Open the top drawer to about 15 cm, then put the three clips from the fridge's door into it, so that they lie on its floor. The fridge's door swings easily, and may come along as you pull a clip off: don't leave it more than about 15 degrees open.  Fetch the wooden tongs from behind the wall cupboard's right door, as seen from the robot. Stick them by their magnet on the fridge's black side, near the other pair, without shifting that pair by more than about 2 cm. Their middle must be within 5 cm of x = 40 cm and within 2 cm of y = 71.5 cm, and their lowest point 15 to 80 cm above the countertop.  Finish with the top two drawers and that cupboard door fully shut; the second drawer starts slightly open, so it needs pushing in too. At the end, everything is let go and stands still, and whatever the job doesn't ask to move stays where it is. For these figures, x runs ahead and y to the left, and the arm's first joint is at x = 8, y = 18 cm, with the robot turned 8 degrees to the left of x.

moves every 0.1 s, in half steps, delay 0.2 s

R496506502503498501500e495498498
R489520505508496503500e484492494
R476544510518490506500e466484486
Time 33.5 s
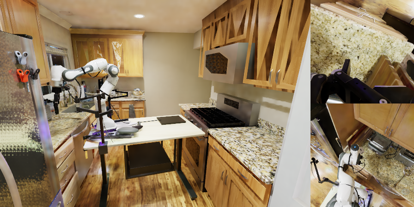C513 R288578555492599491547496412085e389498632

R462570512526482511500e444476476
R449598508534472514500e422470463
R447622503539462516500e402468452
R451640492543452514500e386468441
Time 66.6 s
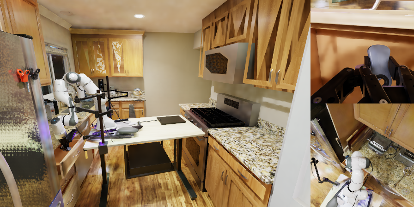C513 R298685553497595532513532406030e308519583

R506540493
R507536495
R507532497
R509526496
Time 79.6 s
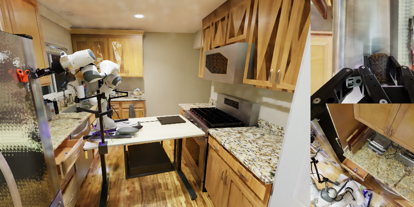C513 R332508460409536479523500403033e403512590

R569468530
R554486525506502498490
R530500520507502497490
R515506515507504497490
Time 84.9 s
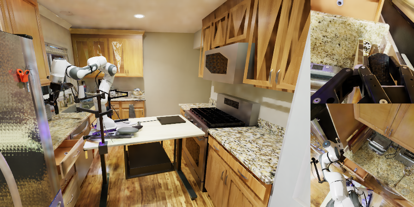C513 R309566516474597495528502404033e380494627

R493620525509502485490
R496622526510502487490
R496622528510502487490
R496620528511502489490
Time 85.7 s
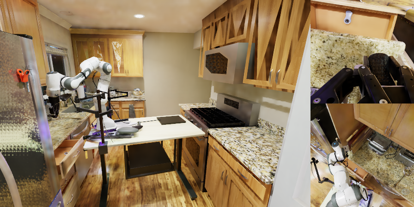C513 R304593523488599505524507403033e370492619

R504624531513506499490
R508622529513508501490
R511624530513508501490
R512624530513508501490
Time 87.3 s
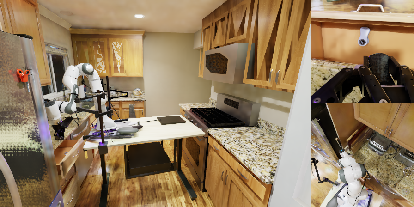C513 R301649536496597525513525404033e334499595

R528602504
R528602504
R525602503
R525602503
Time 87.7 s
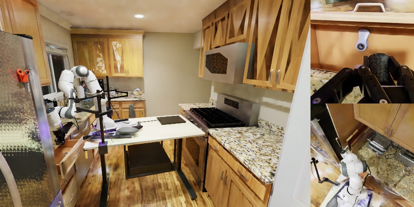C513 R300661537497596526512526404033e325505589

R520602502
R513602501
R510602502
R512602502
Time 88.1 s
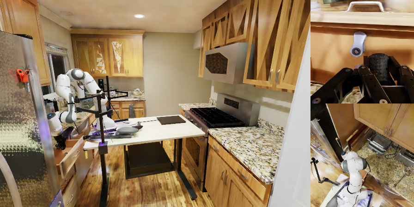C513 R300672537497596527512527404033e318512583

R521580504
R526574504
R528568505
R528564505
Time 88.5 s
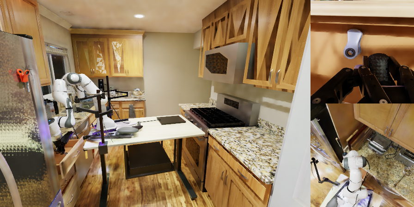C513 R297683536498596527512527404033e313520577

R531554507
R534550508
R534546509
R534542509
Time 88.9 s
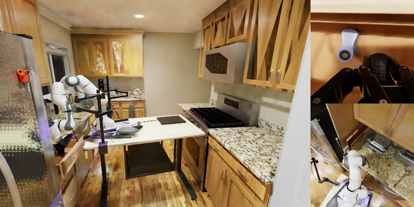C513 R296689536498596527512527404033e310525574

R535542511
R535542511
R536542513
R536538513
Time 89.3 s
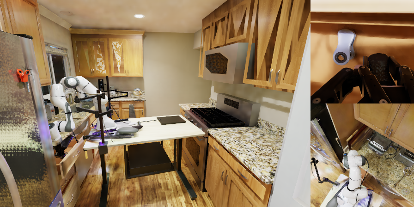C513 R296692536497596527512527404033e309528572

R536530513
R534526514
R534522514
R531520513
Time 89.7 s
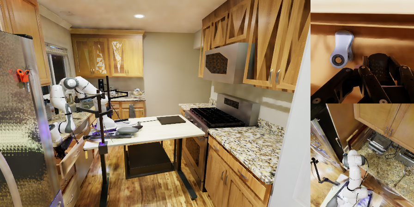C513 R296694535497596527512527404033e309530571

R531520513
R531518513
R527512513
R516504508
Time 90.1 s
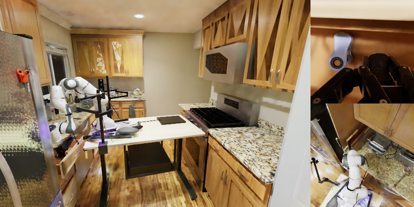C513 R298696536497596527513527405033e309531570

R505496507
R497492503
R496492502
R496492502
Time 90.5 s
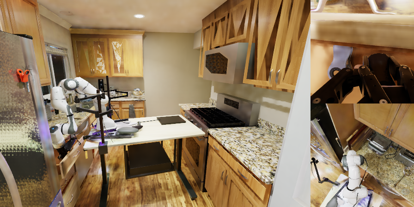C513 R301698537497596527513528405033e310532568

R498492501
R498492501
R499494503
R501496502
hold
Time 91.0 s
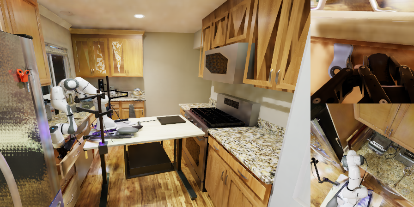C513 R300698537496596527513527405033e310531569

hold
hold
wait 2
R502500499500500500517
R502498499500500500517
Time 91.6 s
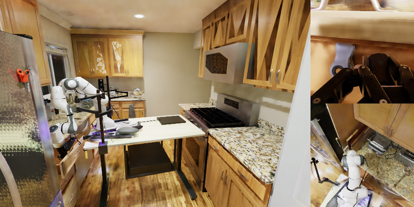C513 R300697537496596527513527405033e310531569

R502498499500500500517
R502498499500500500510
R501464497
R503430497
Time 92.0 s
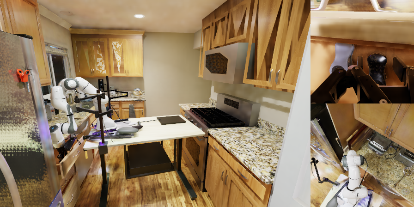C513 R301697537496596527513527405049e310530569

R505384496
R504350498
R507328501
R508320503
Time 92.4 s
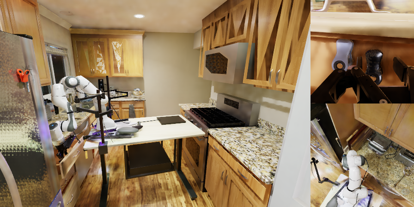C513 R301689535497597525512526404050e312524573

R510320504500496500500
R512322502498494501500
R512326497494492502500
R510326494492490501500
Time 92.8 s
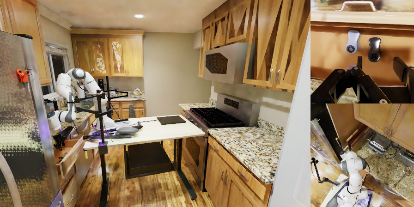C513 R301664532496597525512525404050e322508585

R511328489488488503500
R512328486486488504500
R511328485486488504500
R514330481486488502500
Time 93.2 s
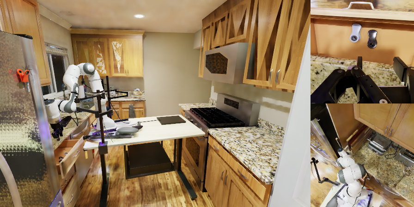C513 R301640529493598520515520403050e339497597

R516330476484486503500
R520330470484486503500
R527330465484486504500
R529328460483486505500
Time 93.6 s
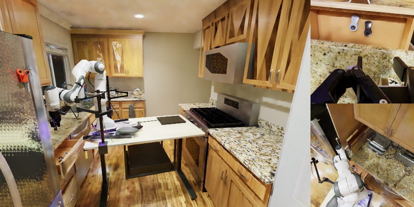C513 R301616527489599512519514403050e358492609

R535330455481484506500
R539330453482484508500
R545332453482484510500
R549334451483486511500
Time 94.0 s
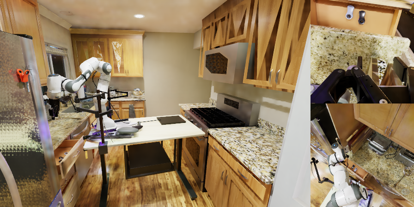C513 R303592522481598504523508403050e372492620

R557336450483486516500
R561338448482486519500
R565342449484486524500
R570344449484488529500
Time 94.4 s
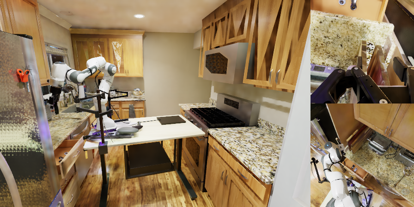C513 R308568517470595494528503404050e381495628

R573348447484492535500
R578348448485494537500
R582352446484494539500
R581352444484494539500
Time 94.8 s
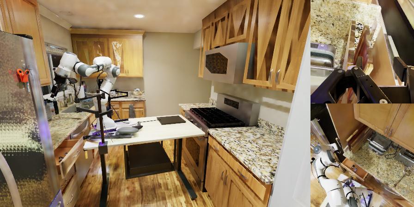C513 R316546511455588484533500406050e388498633

R579356434484496539500
R575360425484496539500
R568376413484498535500
R561392407486498530500
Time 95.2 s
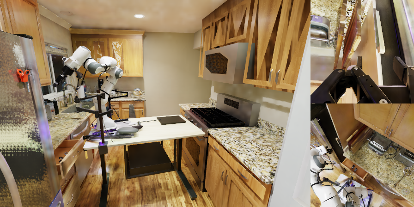C513 R328525503436573475537500407050e395501635

R550414403488498522500
R544430399490498517500
R539442397490496513500
R535452392492496508500
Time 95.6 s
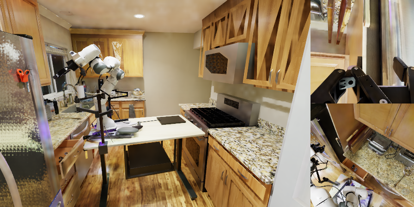C513 R337511492423556470538502407050e399503628

R532458389491496504500
R532462389490496502500
R529464388492496501500
R528464391491498499500
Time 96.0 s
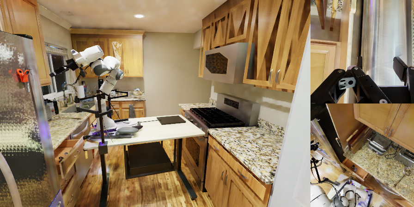C513 R342507479418547468538504408050e400503617

R529464394491498499500
R528460401488498498500
R527456415488498498500
R525450431488498498500
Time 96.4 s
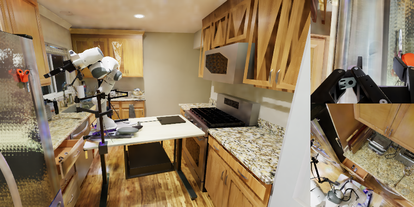C513 R345508463416542467539505408050e399504603

R525448446488498498500
R526450459490498498500
R527454467490498496500
R526454474491498495500
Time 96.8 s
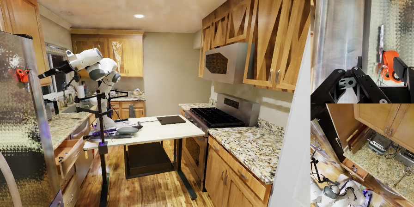C513 R346508452414539466539505408050e398507592

R526456478491498493500
R525454481492498492500
R525454481492498492500
R525454481492496492500
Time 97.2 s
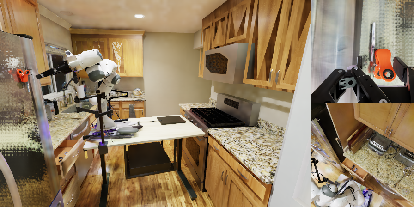C513 R347508448413536465539504408050e399510588

R524454485492496492500
R525454492494496492500
R524454496494496492500
R523454499494496492500
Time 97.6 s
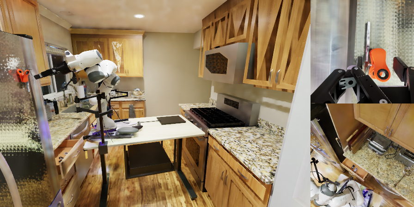C513 R347508445413535466538504408050e399512585

R522454501494494492500
R520454502496494491500
R519458503496494491500
R512468504497496493500
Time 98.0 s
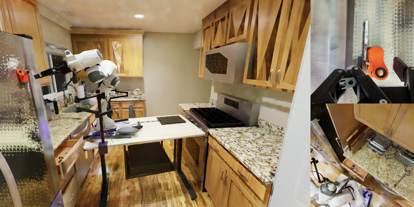C513 R348507444413535465538503408050e399513584

R504480505
R499494503
hold
R498506501
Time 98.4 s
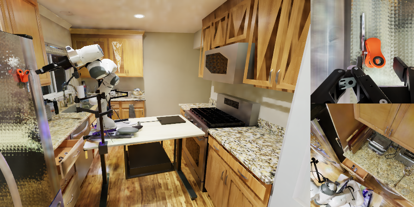C513 R350502445415537463540500408050e398512584

R500508500
R500508500
R500508500
R502506499
R502504499
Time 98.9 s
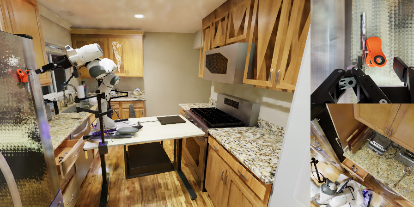C513 R350502445415538463540500408050e398511584

R504502498
hold
hold
hold
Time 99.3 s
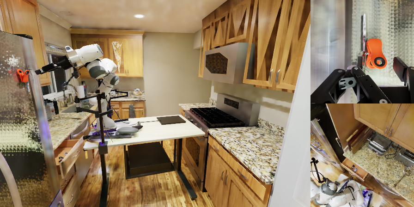C513 R350502445415538463540500408050e398511584

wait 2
R478504490
R457512481499500503500
R433520470
R417526461
R424524463
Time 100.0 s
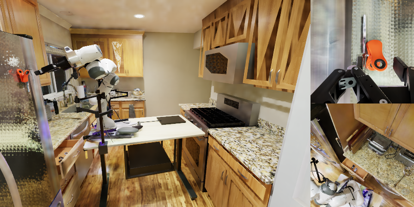C513 R348504444415538463540500408050e397512584

R441522468
R458518472
R473510481
R485506485
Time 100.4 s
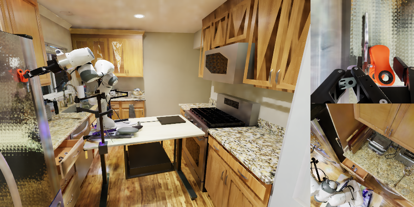C513 R337507440415537464539501408050e395512580

R495502489498498501460
R495500489498498501460
R496500491498498501460
R493500494500500500463
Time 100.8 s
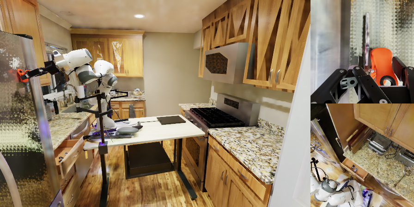C513 R335508439414537464539501408042e395513579

R491498495500500500467
R491498495500500500467
R491498495500500500467
R491498495
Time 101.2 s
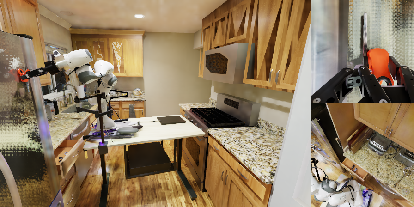C513 R335509438415537463540501408033e395513579

R491498495
R491498495
R491498495
R508486503
R524474511
R545458520
R567444530
R564452529
R555466527
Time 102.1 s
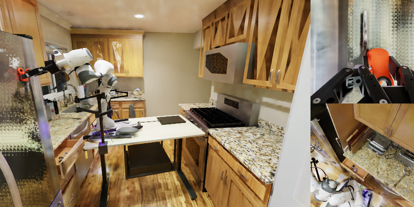C513 R336506438415536463540500408033e395513579

R535482522
R517490519
R510490518
R509492516
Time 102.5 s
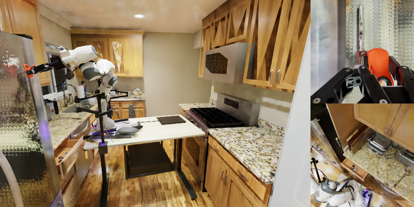C513 R343503440415536462541499409033e396513581

R509494511
R508496508
R505500502
hold
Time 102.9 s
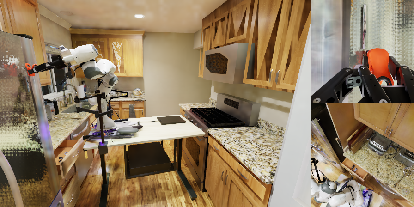C513 R343501442414536463540501408033e396512581

hold
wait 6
R495504528500500496490
R492508558503500492490
R492512584504500490490
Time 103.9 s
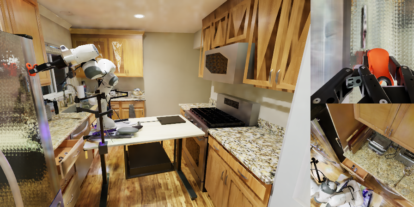C513 R344501442414536463540501408033e396512582

R494518598505498487490
R492526605505498487490
R491532603505498487490
R489536602505500485490
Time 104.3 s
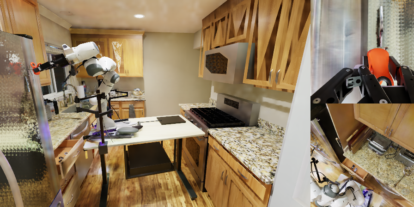C513 R343500453416540464539500408033e397507592

R490536600504500488490
R489530598504502488490
R487532599504502488490
R485532598504504488490
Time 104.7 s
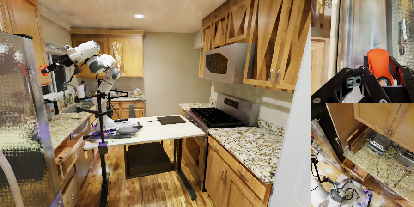C513 R341503468420549465540500408033e394501607

R483534598504502488490
R478538596505504485490
R474542598505504485490
R471542597505504485490
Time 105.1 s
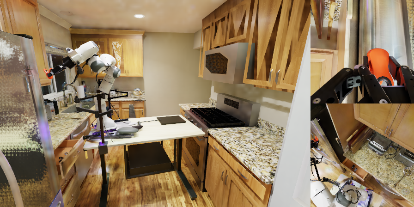C513 R338508480425557468540500408033e392499618

R468550589506504482490
R465556582505504481490
R465562576507504480490
R462566566506504478490
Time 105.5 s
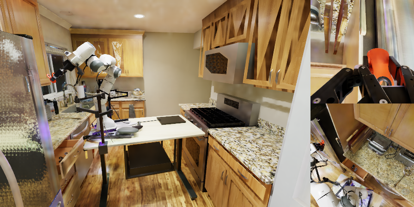C513 R334517492432567472538500408033e391498627

R461570557506504478490
R461570551505504476490
R461572547505504476490
R461574542504504474490
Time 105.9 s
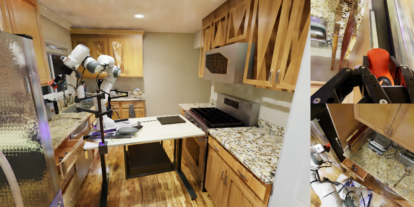C513 R328528500441577478536501407033e389498631

R462574538504502474490
R462576533504502474490
R462576529503502477490
R465576525503504477490
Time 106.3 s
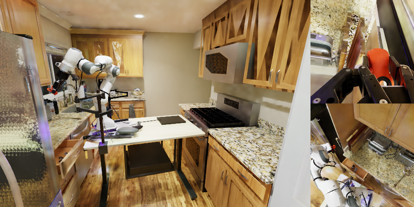C513 R321540506452586484534501406033e386497632

R466578523502504480490
R468580522502504480490
R470580521502504480490
R471582519503504481490
